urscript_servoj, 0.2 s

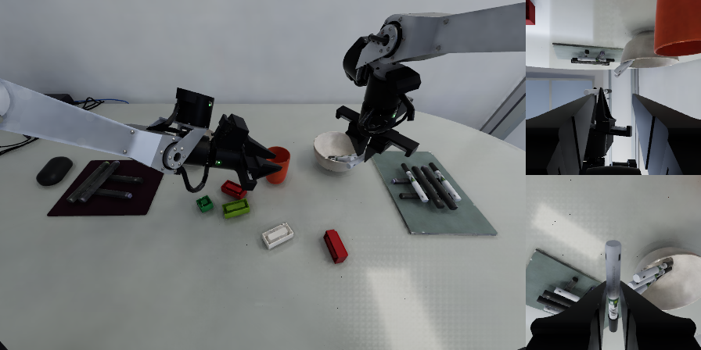R joints 14 115 99 -68 11 67, 401 -226 147, 13 -16 -98, 80 60 1, 13. L joints -26 109 60 16 41 23, 374 -22 152, 28 -86 -42, 95 30 1, 37. Camera 30 -1 463, 70 0 -71, 1 -100 0
servoj([0.2525, 2.0058, 1.7229, -1.1910, 0.1924, 1.1661]) # right
rq_move(217) # right
servoj([-0.4493, 1.8998, 1.0429, 0.2773, 0.7161, 0.4098]) # left
rq_move(147) # left

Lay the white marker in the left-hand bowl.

servoj([0.3453, 2.0859, 1.8461, -1.2963, 0.2132, 1.4211]) # right
rq_move(255) # right
servoj([-0.4555, 1.9824, 1.1161, 0.2957, 0.7919, 0.4309]) # left
rq_move(145) # left
